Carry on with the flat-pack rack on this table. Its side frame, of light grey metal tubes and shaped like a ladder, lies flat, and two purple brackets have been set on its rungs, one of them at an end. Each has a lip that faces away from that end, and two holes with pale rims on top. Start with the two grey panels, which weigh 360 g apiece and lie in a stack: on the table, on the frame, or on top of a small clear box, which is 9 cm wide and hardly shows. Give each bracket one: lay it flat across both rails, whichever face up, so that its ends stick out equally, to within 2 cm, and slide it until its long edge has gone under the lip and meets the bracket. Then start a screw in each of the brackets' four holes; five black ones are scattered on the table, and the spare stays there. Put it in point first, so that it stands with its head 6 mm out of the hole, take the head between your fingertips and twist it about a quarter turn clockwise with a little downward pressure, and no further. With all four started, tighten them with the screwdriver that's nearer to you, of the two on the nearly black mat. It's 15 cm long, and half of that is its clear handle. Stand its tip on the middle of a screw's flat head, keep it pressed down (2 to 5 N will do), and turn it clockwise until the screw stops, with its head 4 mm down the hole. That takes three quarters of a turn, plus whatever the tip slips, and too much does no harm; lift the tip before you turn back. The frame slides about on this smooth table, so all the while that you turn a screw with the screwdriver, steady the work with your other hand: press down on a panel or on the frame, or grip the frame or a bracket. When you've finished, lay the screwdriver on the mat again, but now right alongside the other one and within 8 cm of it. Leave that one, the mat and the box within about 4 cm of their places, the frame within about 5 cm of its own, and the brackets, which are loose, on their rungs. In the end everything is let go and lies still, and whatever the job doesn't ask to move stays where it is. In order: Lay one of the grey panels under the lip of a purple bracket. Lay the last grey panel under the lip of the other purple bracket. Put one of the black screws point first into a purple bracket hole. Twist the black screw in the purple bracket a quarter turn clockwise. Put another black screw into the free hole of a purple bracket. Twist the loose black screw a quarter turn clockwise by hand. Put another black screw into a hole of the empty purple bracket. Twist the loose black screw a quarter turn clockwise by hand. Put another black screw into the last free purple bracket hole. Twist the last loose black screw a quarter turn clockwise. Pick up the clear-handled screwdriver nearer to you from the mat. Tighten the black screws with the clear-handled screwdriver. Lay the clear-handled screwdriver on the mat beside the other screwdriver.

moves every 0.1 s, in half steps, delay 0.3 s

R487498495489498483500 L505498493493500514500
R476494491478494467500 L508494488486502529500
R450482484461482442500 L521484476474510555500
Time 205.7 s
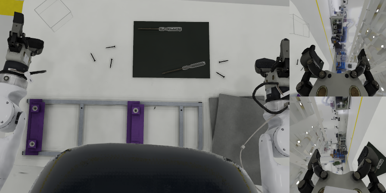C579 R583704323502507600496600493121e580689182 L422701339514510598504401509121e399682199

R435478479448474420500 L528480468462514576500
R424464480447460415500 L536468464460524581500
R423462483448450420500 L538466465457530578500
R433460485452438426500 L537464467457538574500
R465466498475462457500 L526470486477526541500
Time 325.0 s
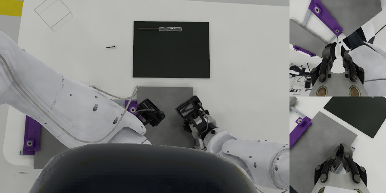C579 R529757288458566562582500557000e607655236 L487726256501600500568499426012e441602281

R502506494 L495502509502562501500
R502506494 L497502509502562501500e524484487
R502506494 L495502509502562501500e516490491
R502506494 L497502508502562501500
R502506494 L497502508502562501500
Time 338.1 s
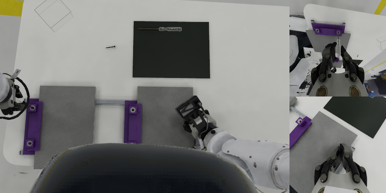C579 R529757288458566562582500557000e607655236 L409726289497600497493503600012e369613243

R502506494 L496504492
R502506494 L497504490
R502506494 L496504492
R502506494 L496504492
R502506494 L496504492
R502506494 L496504492
R502506494 L496504492
R502506494 L496504494498510499500
R502506494 L496504494498522499500
R502506494 L494504492500540500500
R502506494 L496504488502556501500
R502506494 L496506486500562500500
R502506494 L496506488498562499500
R502506494 L496506488498562499500
R502506494 L496506488498562499500
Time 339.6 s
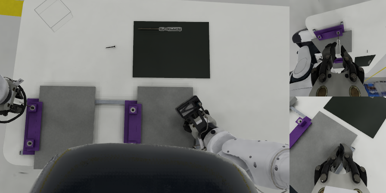C579 R529757288458566562582500557000e607655236 L409726289497600500529501596012e368614242

R502506494 L496504488497560501500
R502506494 L496504488497562501500
R502506494 L497506490497564501500e518460526
R502506494 L495504490497562501500e523454531
R502506494 L489504488497562503500
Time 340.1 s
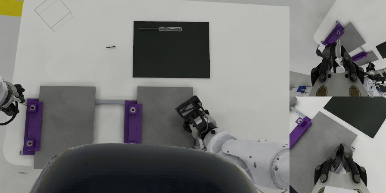C579 R529757288458566562582500557000e607655236 L409726288498600502578501562012e368612242

R502506494 L491504490497562503500
R502506494 L493504491497564501500
R502506494 L492504493497564501500
R502506494 L490504492497562503500
R502506494 L491504495499562504500e514486514
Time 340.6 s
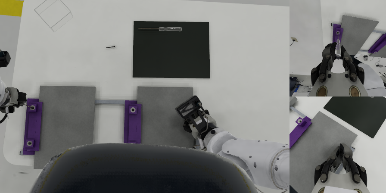C579 R529757288458566562582500557000e607655236 L409726288499600503600500507012e373603248

R502506494 L491504495499562502500e511488510
R502506494 L494504494498562499500
R502506494 L491504495497562501500
R502506494 L491504495499562502500
R502506494 L493504495499562502500
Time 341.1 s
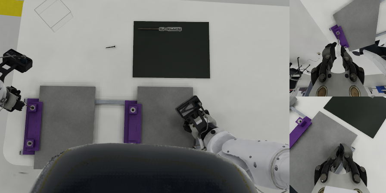C579 R529757288458566562582500557000e607655236 L409727288501600503586501449012e378598253

R502506494 L493504495499562502500
R502506494 L493504495499562502500
R502506494 L492504497499562502500
R502506494 L494504498498562499500
R502506494 L494504498498562499500e508498507
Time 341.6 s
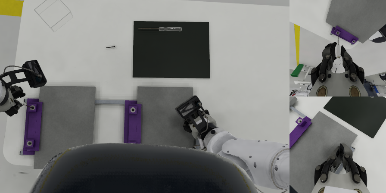C579 R529757288458566562582500557000e607655236 L408727288502600502542501409012e384594257

R502506494 L497504497499562502500
R502506494 L497504497499562502500
R502506494 L497504497500562500500
R502506494 L498504495498562499500
R502506494 L498504495497562501500
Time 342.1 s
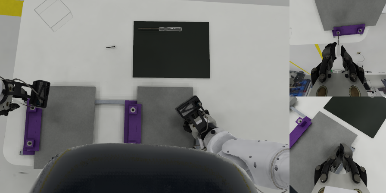C579 R529757288458566562582500557000e607655236 L408727288503600501483501401012e387592260

R502506494 L499504496497562501500
R502506494 L499504496498564499500
R502506494 L499504496498564499500
R502506494 L500504494500562500500
R502506494 L500504494500562500500
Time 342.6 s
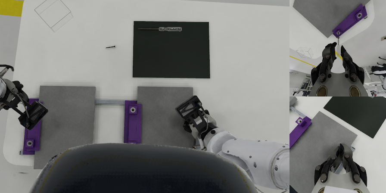C579 R529757288458566562582500557000e607655236 L408727289503600499430501428012e393590263

R502506494 L500504494497564501500
R502506494 L500504494497564501500
R502506494 L498504493497562501500
R502506494 L498504493498562499500
R502506494 L501504492498570499500
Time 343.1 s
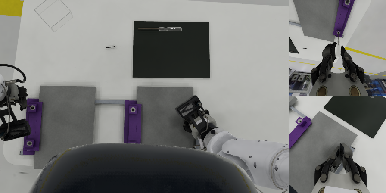C579 R529757288458566562582500557000e607655236 L408728289502600498402501481012e401588267

R502506494 L499504491497574501500
R502506494 L501504490497584501500
R502506494 L502504488498594499500
R502506494 L502504488498596499500
R502506494 L501504490497596501500
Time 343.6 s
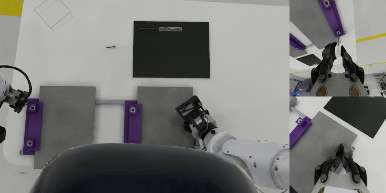C579 R529757288458566562582500557000e607655236 L409728290500600498411501546012e410587271

R502506494 L501502492497572501500
R502506494 L501502492497548501500e613520523
R502506494 L499504491497524501500e597520520
R502506494 L493504491497508503500
R502506494 L494502494
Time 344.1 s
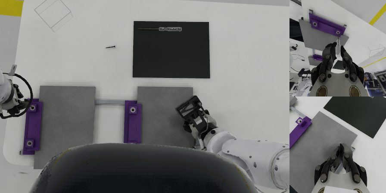C579 R529757288458566562583500557000e607655236 L410728289499600499469501595011e422587274

R502506494 L498502495
R502506494 L500502494
R502506494 L500502494
R502506494 L499502496
R502506494 L499502496
R502506494 L499502496
R502506494 L499502496
R502506494 L499502496
R502506494 L499502496
R502506494 L499502496
R502506494 L499492496
R502506494 L501482496
R502506494 L501472496500484500500e541486491
R502506494 L503468499502468501500e548484490
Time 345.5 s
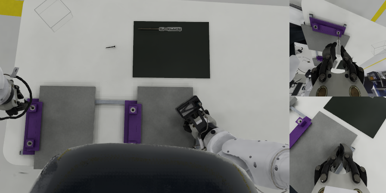C579 R529757288458566562583500557000e607655236 L409728289498600498476502597011e433589276

R502506494 L498478493502440505500
R502506494 L502488488502414505500
R502506494 L510492482502406501500
R502506494 L512492485503404499500
R502506494 L512492485503404499500
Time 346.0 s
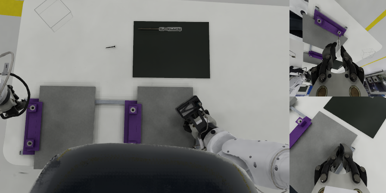C579 R529757288458566562583500557000e607655236 L409723287497600498443500582011e437586274

R502506494 L512492485504404501500
R502506494 L512492485504406501500
R502506494 L512492485503408499500
R502506494 L512492485503408499500
R502506494 L512492485503408499500
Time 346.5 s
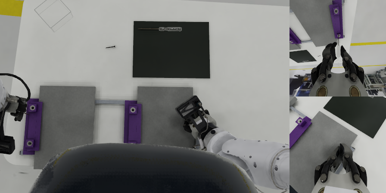C579 R529757288458566562583500557000e607655236 L410722282497600498400497505011e431581272

R502506494 L514492486503406499500
R502506494 L511492487504404501500
R502506494 L511492487504404501500
R502506494 L512492485504404499500
R502506494 L512494485504404499500
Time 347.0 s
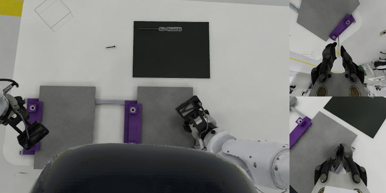C579 R529757288458566562583500557000e607655236 L411720277497600497434496425011e419578268

R502506494 L512494485503404499500
R502506494 L511492487504402499500
R502506494 L511492487504402501500
R502506494 L512494483503404499500e459502477
R502506494 L512494485504404499500
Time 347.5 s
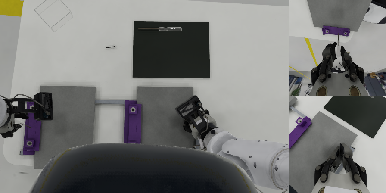C579 R529757288458566562583500557000e607655236 L412719272498600498521499402011e407577263

R502506494 L506496483502406501500
R502506494 L512496483503408499500
R502506494 L513496488504408499500
R502506494 L514496486505408498500
R502506494 L514498486505406498500
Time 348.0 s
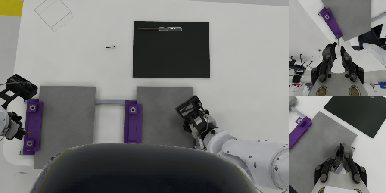C579 R529757288458566562583500557000e607655236 L413718268497600499590503457011e394579256

R502506494 L514500486503404497500
R502506494 L515502486503404497500
R502506494 L513504488505404498500
R502506494 L514506484503404497500e470538470
R502506494 L512508483503406499500e489520490
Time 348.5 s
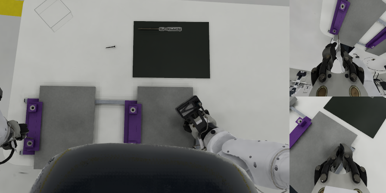C579 R529757288458566562583500557000e607655236 L415718264496600499590504544011e377589243

R502506494 L500506487501432503500
R502506494 L505506491501456498500
R502506494 L503502497503480499500
R502506494
R502506494 L503498503
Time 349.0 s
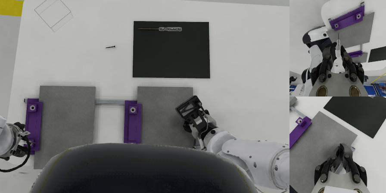C579 R529757288458566562583500557000e607655236 L416720260497600499533502594011e369599236

R502506494 L502498505
R502506494 L502498505
R502506494
R502506494
R502506494
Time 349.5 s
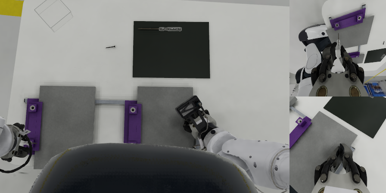C579 R529757288458566562583500557000e607655236 L417720260497600500528501596011e368600235

R502506494
R502506494
R502506494
R502506494
R502506494
R502506494 L490506499
R502506494 L481512500
R502506494 L466520499
R502506494 L457526502497498501500
R502506494 L464522500
R502506494 L478514496
R502506494 L492508493
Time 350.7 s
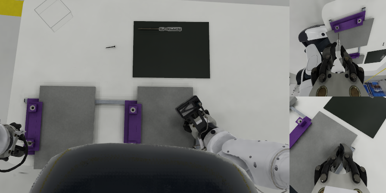C579 R529757288458566562583500557000e607655236 L413723261498600500528501596011e368600234

R502506494 L497504497
R502506494
R502506494
R502506494
R502506494
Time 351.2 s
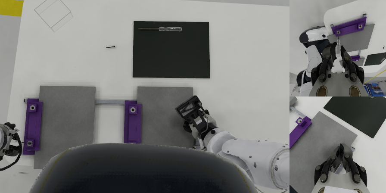C579 R529757288458566562583500557000e607655236 L409725261497600499527502596011e368600234

R502506494
R502506494
R502506494
R502506494
R502506494
R502506494
R502506494
R502506494
R502506494 L500502500
R502506494 L500502500
R502506494 L501502498
R502506494 L500502500
R502506494 L500504500
R502506494
R502506494 L499504497
R502506494 L498504495
R502506494 L498504495
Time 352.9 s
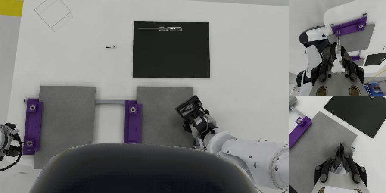C579 R529757288458566562583500557000e607656236 L409726260497600499527502596011e367601234

R502506494 L498504495
R502506494 L498504493
R502506494 L498504493
R502506494 L498504493
R502506494 L498502493
R502506494 L498502493
R502506494 L498502493
R502506494 L498502495
R502506494 L498504493
R502506494 L498502493
R502506494 L498502493
R502506494 L498502493
R502506494 L498502493
R502506494 L498502495497510501500
R502506494 L497502497497522501500
R502506494 L496504494498542499500
R502506494 L495504490498556499500
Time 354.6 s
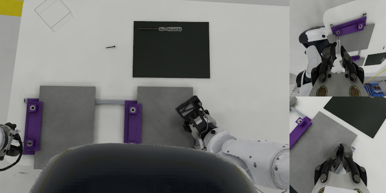C579 R529757288458566562583500557000e607656236 L409726261497600500529501596011e368601235

R502506494 L493504489497560501500e527466537
R502506494 L491504488497562501500e533464544
R502506494 L491504488497562501500
R502506494 L493504489499562502500
R502506494 L493504489499562502500
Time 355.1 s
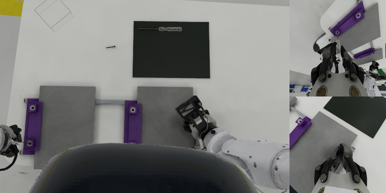C579 R529757288458566562583500557000e607656236 L409727261499600501568500573011e371596240

R502506494 L493502489497562503500
R502506494 L491502490497562503500e552474550
R502506494 L492504493497562501500e554478551
R502506494 L492504493497562503500
R502506494 L492502493499562504500
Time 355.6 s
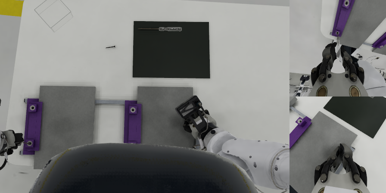C579 R529757288458566562583500557000e607656236 L409727260499600503597500523011e380590250

R502506494 L491502495499562502500
R502506494 L491502495497562501500
R502506494 L493502495497562501500
R502506494 L493502495499562502500
R502506494 L492504497499562502500
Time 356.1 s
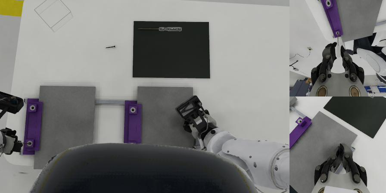C579 R529757288458566562583500557000e607656236 L409727260501600503594500465011e393585260

R502506494 L494504498499562502500
R502506494 L494502498499562502500
R502506494 L494502498499562502500
R502506494 L494502498499564502500
R502506494 L496502501499564502500
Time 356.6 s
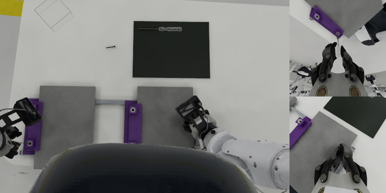C579 R529757288458566562583500557000e607656236 L408727260502600502558500419011e405585268

R502506494 L496502501500562500500
R502506494 L497502501500562500500
R502506494 L497502501499562502500e565518521
R502506494 L497502501499564502500e567522520
R502506494 L497502501500564500500
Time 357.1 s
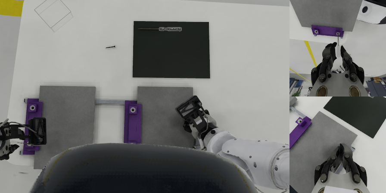C579 R529757288458566562583500557000e607656236 L408728260503600501503501400011e419587273

R502506494 L497502501500562500500
R502506494 L497502501500562500500
R502506494 L497502501502564501500
R502506494 L497502501501564503500
R502506494 L498502499499562502500
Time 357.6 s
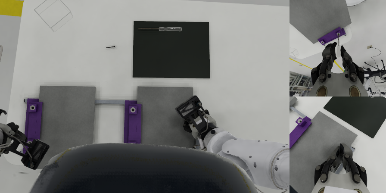C579 R529757288458566562583500557000e607656236 L408728260503600499447501415011e434592277

R502506494 L498502499499562502500
R502506494 L498502499499564502500
R502506494 L500504500499564502500e533522497
R502506494 L500504500500562500500e516512497
R502506494 L506502502501560498500
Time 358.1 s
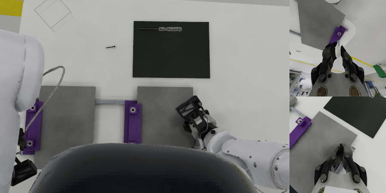C579 R529757288458566562583500557000e607656236 L409728261503600498409502459011e451600278

R502506494 L504502499500562500500
R502506494 L503502499500568500500e510506497
R502506494 L503502497500574500500e491492501
R502506494 L509502499499582497500
R502506494 L509502499499590497500
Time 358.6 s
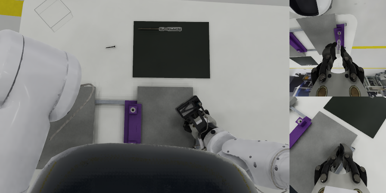C579 R529757288458566562583500557000e607656236 L409729261500600498402501519011e460606277

R502506494 L503502497500594500500e509506499
R502506494 L500502494500596500500e497500501
R502506494 L506502494499592497500
R502506494 L502502494498592499500
R502506494 L498502493497570501500e514518496
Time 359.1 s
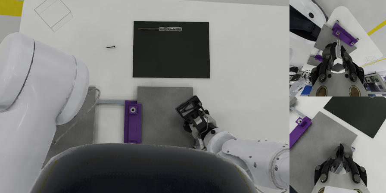C579 R529757288458566562583500557000e607656236 L409729261498600499449500586011e462607276

R502506494 L496502492497546501500e500508500
R502506494 L499502496498522499500
R502506494 L499502496
R502506494
R502506494
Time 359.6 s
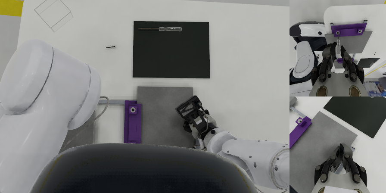C579 R529757288458566562583500557000e607656236 L409729261498600499509501600011e466610275

R502506494
R502506494
R502506494
R502506494
R502506494
R502506494
R502506494
R502506494
R502506494
R502506494 L501492498
R502506494 L501484498
R502506494 L504474501502482501500
R502506494 L509468505502466501500
R502506494 L522478510503438499500
R502506494 L529488514504412499500e443414499
